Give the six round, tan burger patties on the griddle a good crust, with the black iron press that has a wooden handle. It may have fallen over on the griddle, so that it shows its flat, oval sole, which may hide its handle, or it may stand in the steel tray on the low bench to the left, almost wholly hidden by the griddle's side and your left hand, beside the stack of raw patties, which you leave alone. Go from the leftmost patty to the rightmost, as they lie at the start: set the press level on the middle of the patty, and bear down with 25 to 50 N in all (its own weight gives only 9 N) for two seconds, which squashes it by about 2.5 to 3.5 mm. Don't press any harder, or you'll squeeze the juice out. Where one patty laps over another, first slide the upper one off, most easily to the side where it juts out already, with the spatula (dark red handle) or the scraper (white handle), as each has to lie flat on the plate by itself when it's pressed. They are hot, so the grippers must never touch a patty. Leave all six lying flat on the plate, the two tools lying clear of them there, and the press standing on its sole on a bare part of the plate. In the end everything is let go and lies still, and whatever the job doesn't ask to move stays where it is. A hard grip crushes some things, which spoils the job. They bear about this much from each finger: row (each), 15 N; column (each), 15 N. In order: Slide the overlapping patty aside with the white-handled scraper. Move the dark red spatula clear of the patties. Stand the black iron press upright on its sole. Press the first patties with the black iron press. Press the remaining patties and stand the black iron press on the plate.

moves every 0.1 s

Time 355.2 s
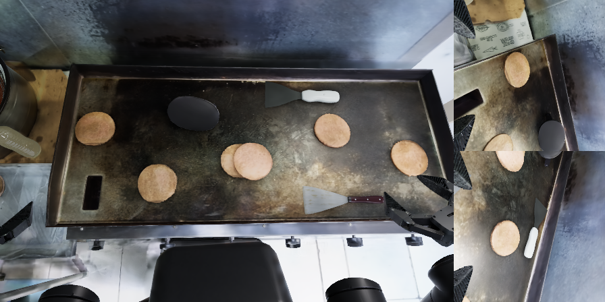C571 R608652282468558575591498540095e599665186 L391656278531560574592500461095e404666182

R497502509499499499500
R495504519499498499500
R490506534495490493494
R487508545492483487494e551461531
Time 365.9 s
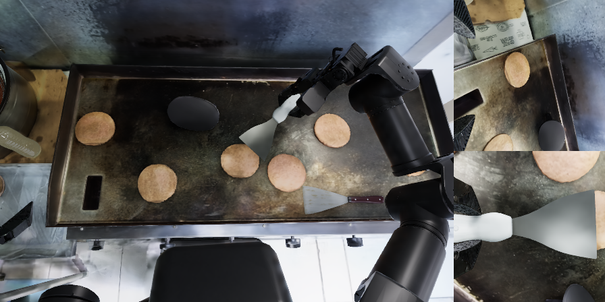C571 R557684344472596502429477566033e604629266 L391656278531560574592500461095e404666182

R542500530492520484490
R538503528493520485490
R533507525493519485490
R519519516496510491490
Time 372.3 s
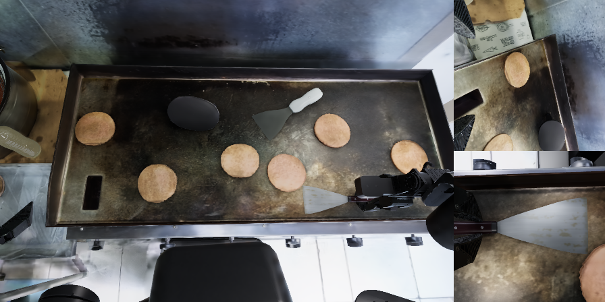C571 R608695275491600500501500600018e630593198 L391656278531560574592500461095e404666182

R509499498500497500490
R512500497
R511501497
R506501499500500499523
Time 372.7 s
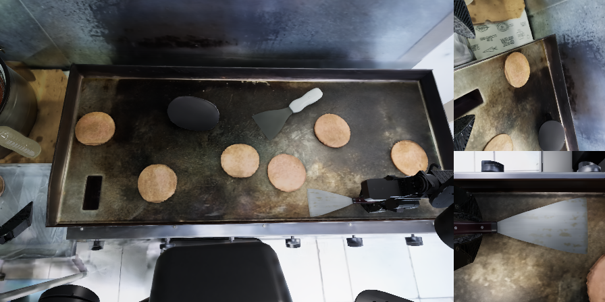C571 R612695274491600500498500600019e630593197 L391656278531560574592500461095e404666182

R503501499500500499523
R500500499500500500520
R499500500500500500508
hold
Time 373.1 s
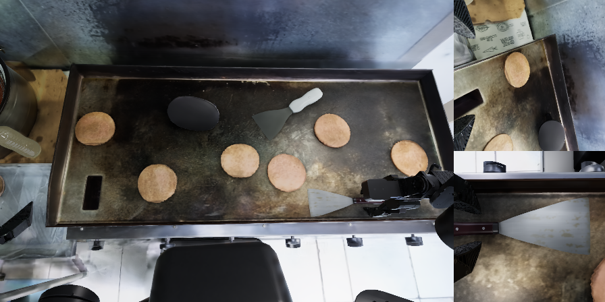C571 R613695273492600500499500600039e630592196 L391656278531560574592500461095e404666182

hold
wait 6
R500488500 L507501507
R501477500 L515502514499501500500
R503458503 L529502525496510500490
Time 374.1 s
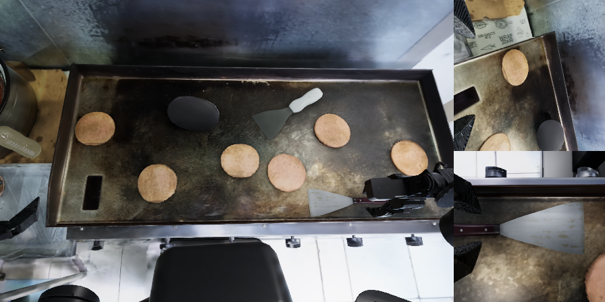C571 R612689273491600498498502600039e629591195 L395656282533561572591499459094e400665185

R502444504 L539503534493518501490
R502440522502500501500 L545504540492521501483e453470537
R500442536502500503500 L548505543491521500487e456468548
R497453548502500505500e507510534 L546505542491520501483
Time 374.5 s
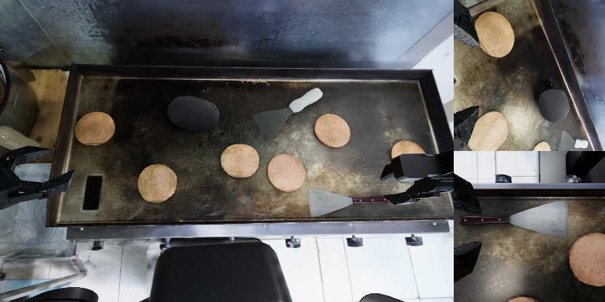C571 R613666281488599498499501600039e629592197 L414659298550569552576493435077e385654203

R496464552502500506500e507514544 L548504544492520501488
R496479538500500504500 L547503544492520501484
R496486527501500503500 L547503544492520501488
R498493514 L546504545492520501492
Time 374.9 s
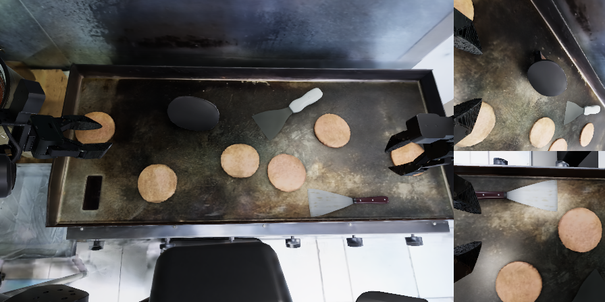C571 R612657295483599500498500600039e632597209 L435662314562574527554484418060e380643230

R500498505 L546504546492520501500
L547505546492520501500
L548506547492520501500
L548506546492520501500
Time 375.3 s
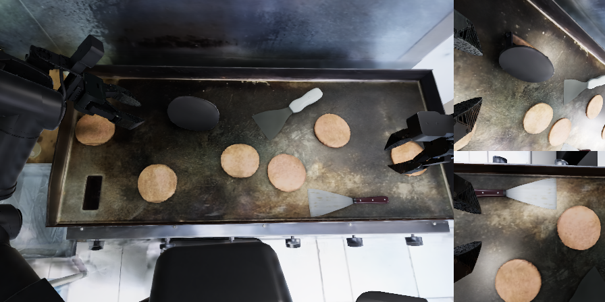C571 R612657296483598500498500600039e632597210 L455665331565576498528473408058e393633258

L547507546493519501500
L543507542493517501500e561468558
L538506538493516501500e572462551
L524502530495511502500
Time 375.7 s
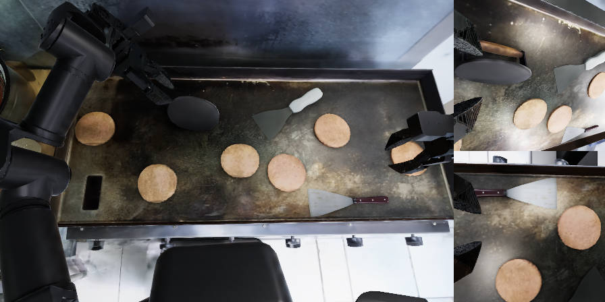C571 R612657296483599500499500600039e632597210 L472669345562575476506465406058e416624279

L518502521497507502500e563473525
Re499494500 L508501511
Re499494500 L500499504
R501502498 L498499501
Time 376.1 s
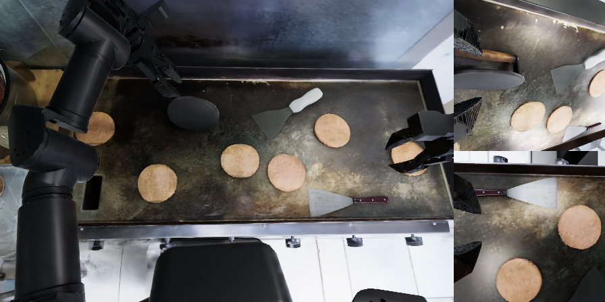C571 R612657296483599500499500600039e632596210 L477669350559575470501463407058e432617284

hold
hold
hold
hold
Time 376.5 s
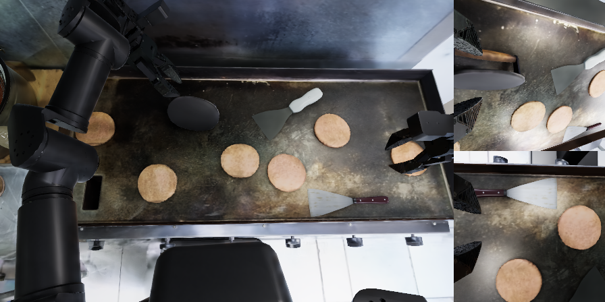C571 R612657296483599500499500600039e632596210 L476669350558575470501463407058e431617284

L506507497500499500493
L512515494500499500493
L517525490499500500491
L520528489499500500495
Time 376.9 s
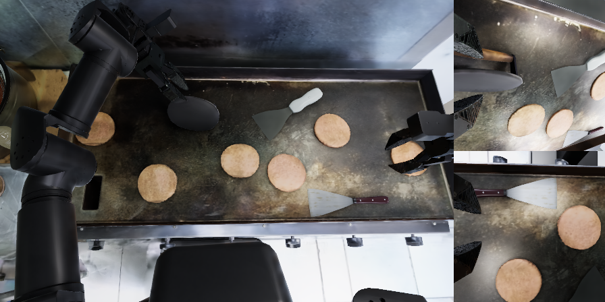C571 R612657296483599500499500600039e632596210 L482676348558576471502463407050e429621283

L517523490
L512517492e495504498
L506508496500500499460e496498499
L497504499500500501460
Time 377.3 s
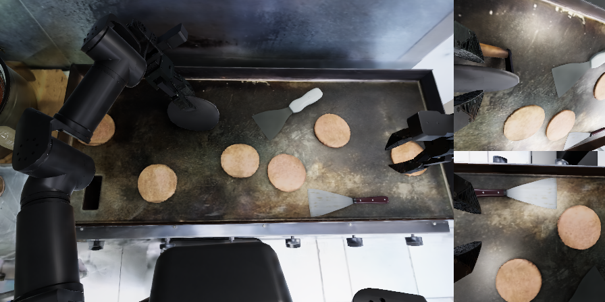C571 R612657296483599500499500600039e632596210 L486681345559575470501462407030e428624282

L498500501500500500461
L500500500500500500479
L499501502501500501483
L499501502501500501483
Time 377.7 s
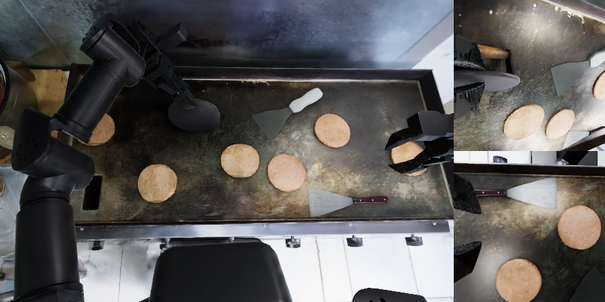C571 R612657296483599500499500600039e632596210 L486681344559575470501462408017e428624282

L499501501501500501483
L499501501
L499502501
L499502501
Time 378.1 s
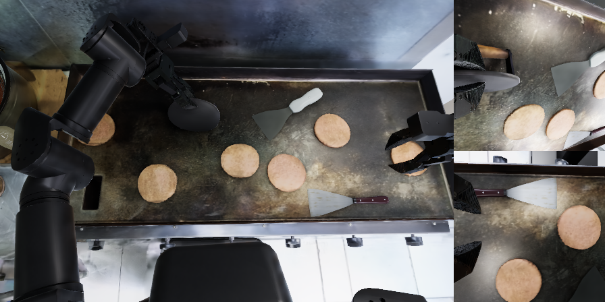C571 R612657296483599500499500600039e632596210 L486681344559575470501462407017e427624282

L499501501
L498501501
L498501501
L499502501
L499502501
L499498493
L499495486
L500489482
L503485483499501499486
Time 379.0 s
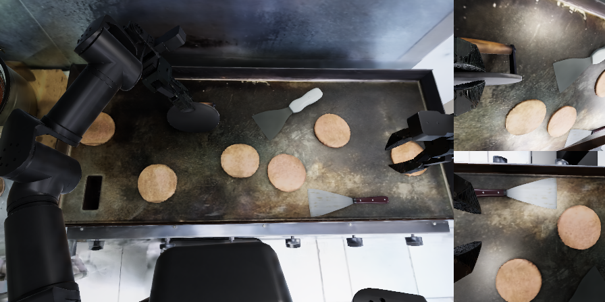C571 R612657296483599500499500600039e632596210 L485679341558576471503463407012e421624280

L495474491502499499488
L485464499504498500493
L462466506513493500493e454486478
L447475510522488501493e437496461
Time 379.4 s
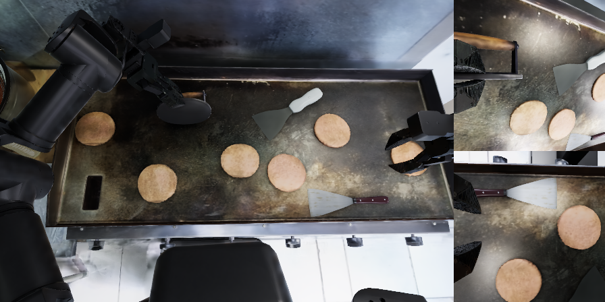C571 R612657296483599500499500600039e632596210 L474670342558580487511476404008e407621274

L435485507522487503493
L442488504521489503493
L465501499517493501493
L482513496513497501493
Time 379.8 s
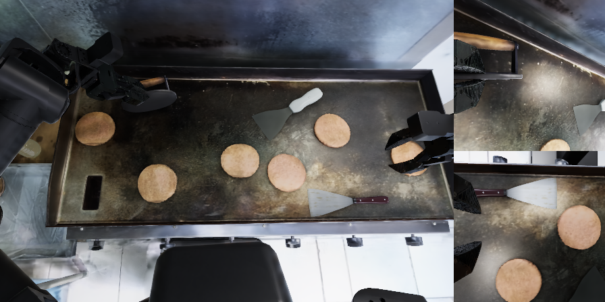C571 R612657296483599500499500600039e632596210 L453669346554582518528503404008e387623258

L499518489512501502493
L505515487514502503493e486514471
L509507483520502505493e482510462
L510504479525501507493
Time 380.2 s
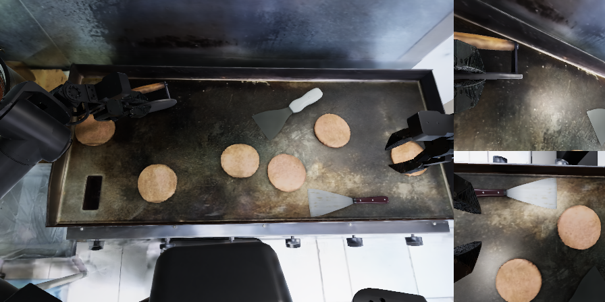C571 R612657296483599500499500600039e632596210 L452677342548577542527532409008e379628243

L510508474525502508493
L510510475525502508493
L508509479520502507493
L508508483514502505493
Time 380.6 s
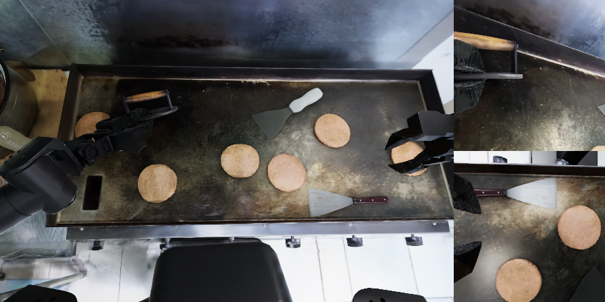C571 R612657296483599500499500600039e632596210 L454680336542564565522562425008e373625230

L506509488507502502516
L506510489501502500516
L504514490499500500522
L503516491499500500514
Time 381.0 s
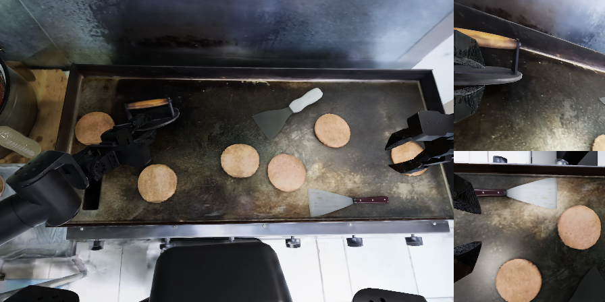C571 R612657296483599500499500600039e632596210 L455685331542560568520567429027e372625227

L505516488499501500508
L506514486
L507506483
L507499482
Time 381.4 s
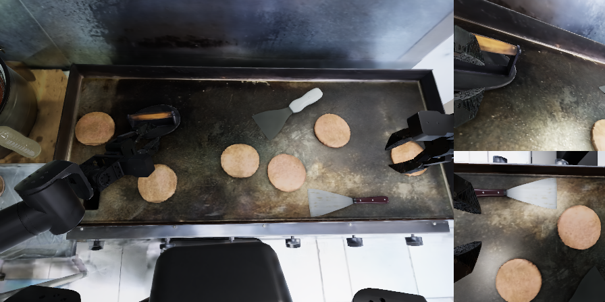C571 R612657296483599500499500600039e632596210 L457689327542560568520567429032e372625226

L505484486
L503472489
L502454495
L502446496
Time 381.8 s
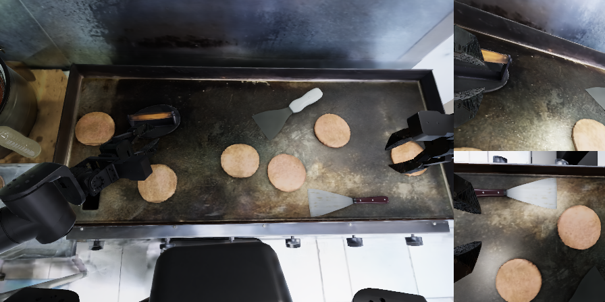C571 R612657296483599500499500600039e632596210 L458679322542561567520566427032e370619224

L502454498
L501467499
L501485498
L500494499
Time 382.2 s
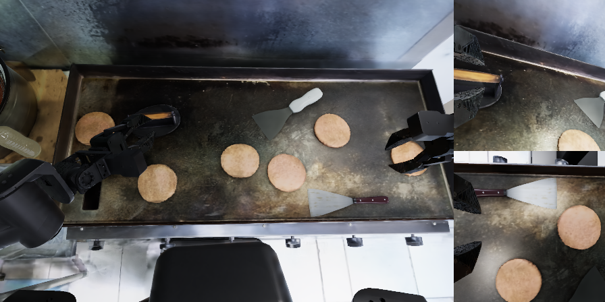C571 R612657296483599500499500600039e632596210 L458665322542560568520567429032e370614223

L501501498
L501501498
L501500498
L501500498
hold
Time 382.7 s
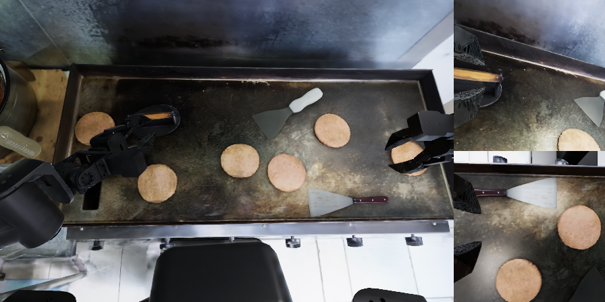C571 R612657296483599500499500600039e632596210 L458665321542560568520567428032e370614224

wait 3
L499500503497500502500
L498499507494500503500
L498494514489500507518
L496493516483500511518
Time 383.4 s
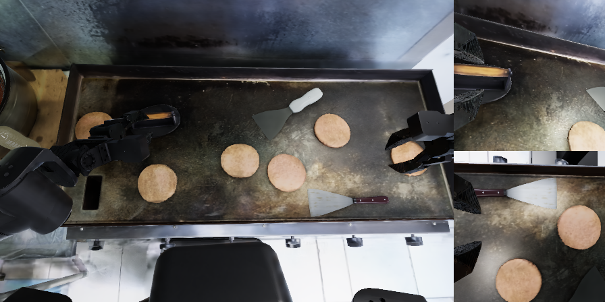C571 R612657296483599500499500600039e632596210 L456667323535575557513556418041e374620234

L500490521480501511529
L498492525478502513521
L496495525478501515513
L495497522478500515505
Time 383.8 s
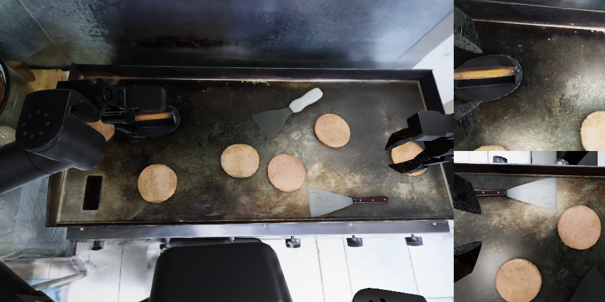C571 R612657296483599500499500600039e632596210 L456666330519595526502526403065e388616259

L494499519480500514500
L493500519482501514500
L494501515486500510500
L495501511491500507500
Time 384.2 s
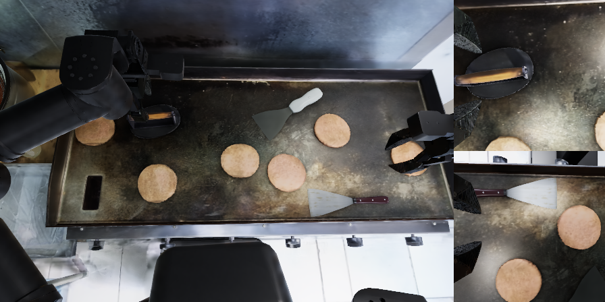C571 R612657296483599500499500600039e632596210 L454666335503600504499504400065e401607272

L496501506496500504500
L499500503e504492502
Le501494500
hold
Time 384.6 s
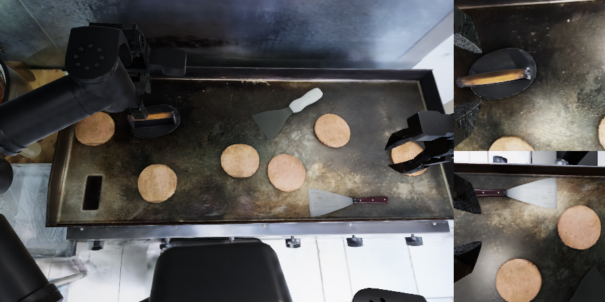C571 R612657296483599500499500600039e632596210 L454666337500600500499500400065e404604274

hold
hold
hold
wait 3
L500504499500495500494
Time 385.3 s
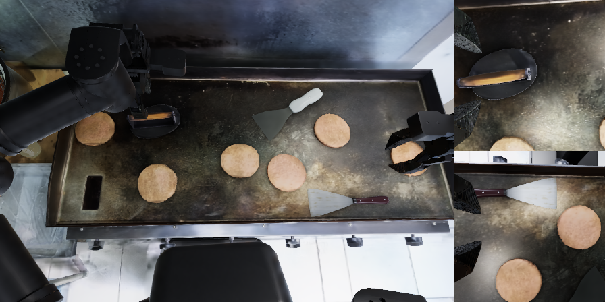C571 R612657296483599500499500600039e632596210 L453666337499600501500501400065e404604274

L500508499500489500494
L501528498499490500492
L502546497499493500494
L501553496499496500500e502524501
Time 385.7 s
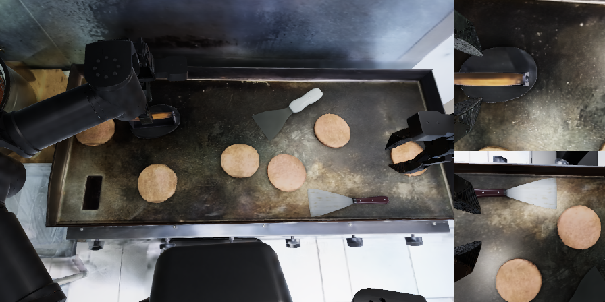C571 R612657296483599500499500600039e632596210 L454679337499600501513501401057e406610275

L501550496e501525500
L499536497
L500527497
L501512500500500499460
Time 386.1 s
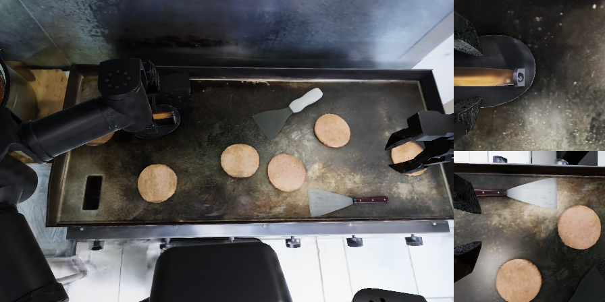C571 R612657296483599500499500600039e632596210 L453693336499600500513500401052e406617275

L501504499500500499460
L500499501500500500460
L500499500500500500472
L500500500500499500480
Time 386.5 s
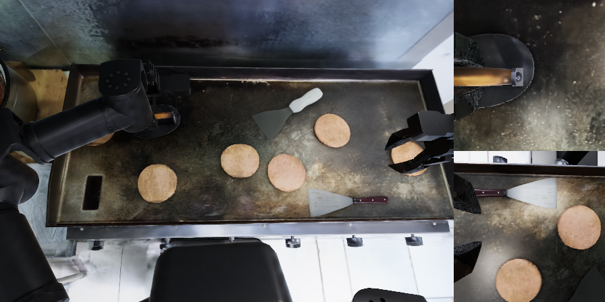C571 R612657296483599500499500600039e632596210 L454693336500600500513500401021e406618275

L499500500500499500480
L500499500500500500480
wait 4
L500489500
L499479500
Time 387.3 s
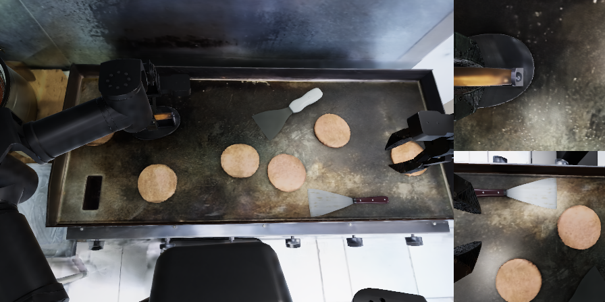C571 R612657296483599500499500600039e632596210 L454692335499600498513498401021e406617275

L491468503501494500490
L482463504502489500490
L475473503503480500490
L471485501502473500490
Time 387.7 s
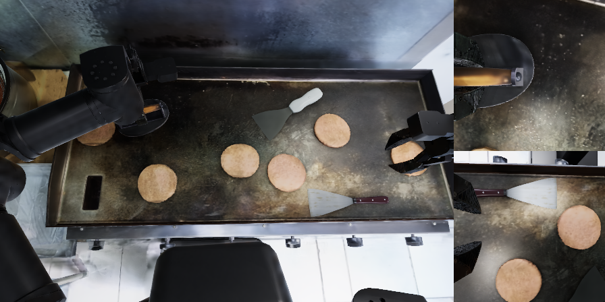C571 R612657296483599500499500600039e632596210 L446682334499600499535499406021e404611274

L468492499501472500490
L466494500502472500490
L465496500502471499490
L458490500503465500490e500443494
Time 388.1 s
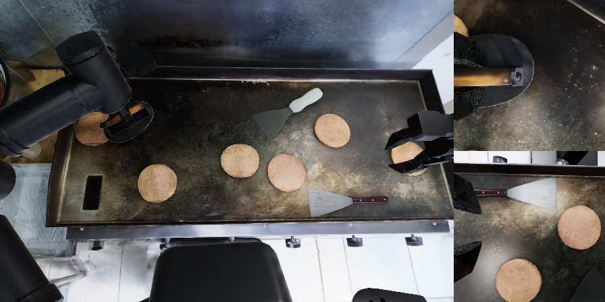C571 R612657296483599500499500600039e632596210 L435684333500600497560497420021e403606273

L449486500504458501490e499448492
L446485497503453501490e497458491
L444484498503449500490e494470490
L441483499504446500490e490479488
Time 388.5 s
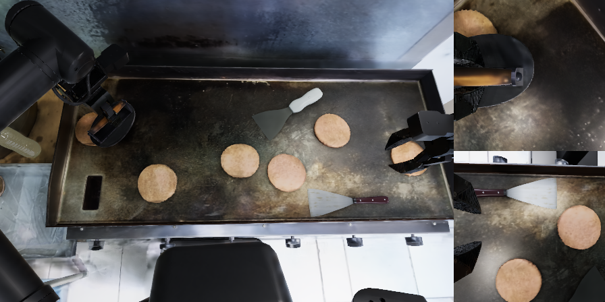C571 R612657296483599500499500600039e632596210 L423685331500600497584498445021e402598272

L446491501504452500490e488487488
L451499502503457501490e488493489
L462506504503470501490e491498492
L474512504502484502490
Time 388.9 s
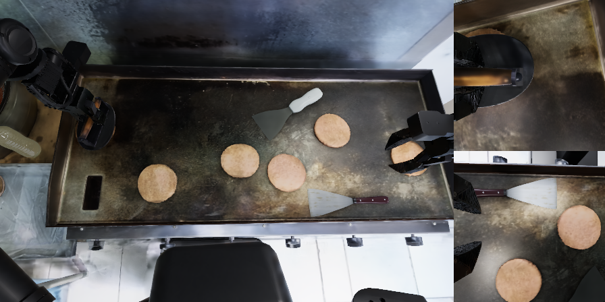C571 R612657296483599500499500600039e632596210 L410687331500600500598500482021e399596269

L488512501501496501490
L502510502
L501508500499500500490
L499507498e504495502
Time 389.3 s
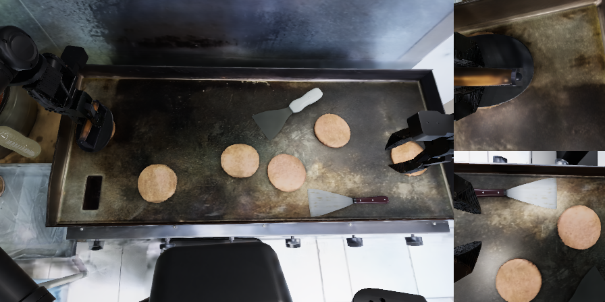C571 R612657296483599500499500600039e632596210 L409691331500600500599499484021e398597269

L498508497e503494501
L497508496499500501490
L497509495
L497510494498500501490
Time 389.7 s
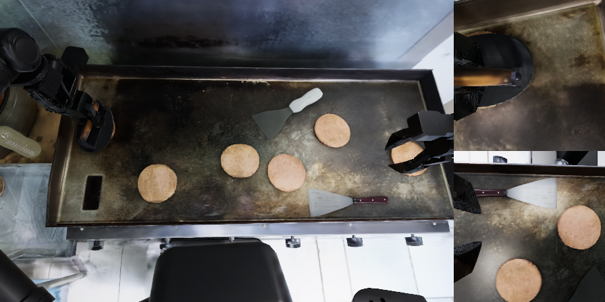C571 R612657296483599500499500600039e632596210 L409691331501600500599499484021e399595269

L497510494
L497511493e504497503
L496511493497500501490e505496503
L495509492497500502490
L496508493
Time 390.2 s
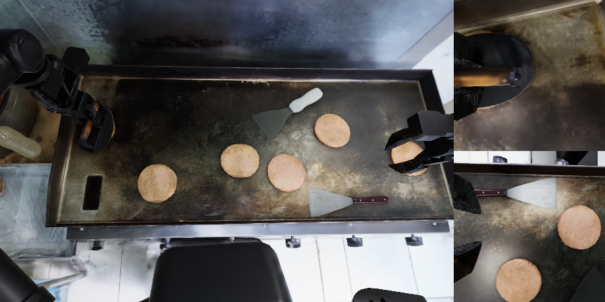C571 R612657296483599500499500600039e632596210 L409692331500600500599500484021e400594269

L497508493
L497508493
L497508493
L497508493
L497508493
L497508493
L497508493
L497509493
L496509492
L496510492
L496510492
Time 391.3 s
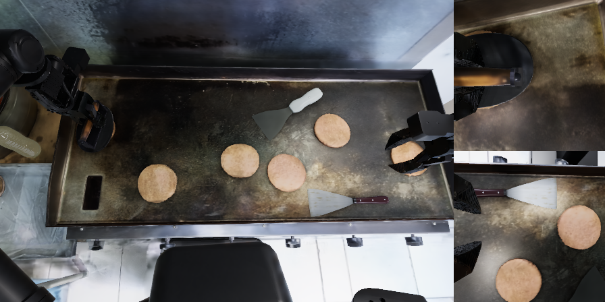C571 R612657296483599500499500600039e632596210 L409692331500600500599500484021e400593269

L496510492e503499502
L496510492e503499502
L496509492497500502490
L496510492497500501490
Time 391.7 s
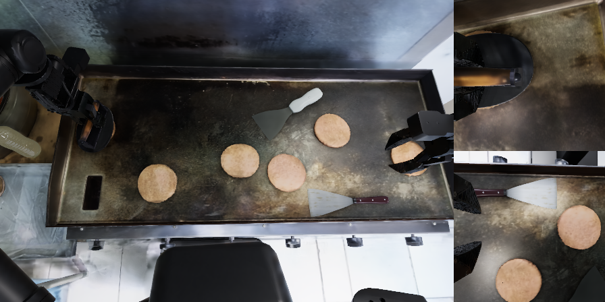C571 R612657296483599500499500600039e632596210 L409692331500600500599500484021e401592270

L496510492
L497510492
L497510492
L497510492
L496510492
L496510492
L497510492
L497510492
L497510492
L498503497499500501490
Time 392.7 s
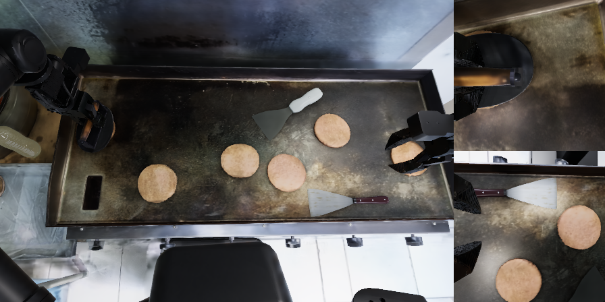C571 R612657296483599500499500600039e632596210 L409692331500600499599500484021e401592270

L499495502501500500490
L500481502
L501467501
L521467489
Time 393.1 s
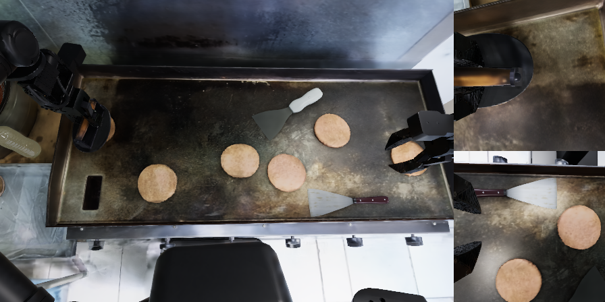C571 R612657296483599500499500600039e632596210 L411685330499600499599500485021e400589268

L540475476
L551488461
L546494461501502500490
L549495460
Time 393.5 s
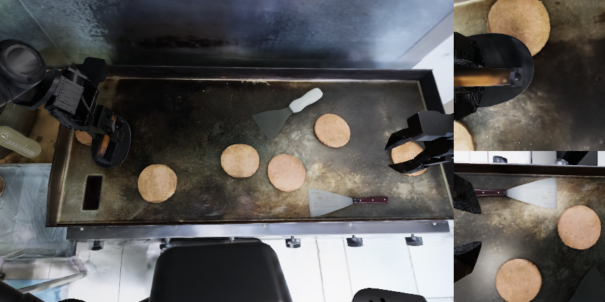C571 R612657296483599500499500600039e632596210 L430682314500600499599500484021e394581260

L551495460
L551496460
L551497459501502500490
L549501461
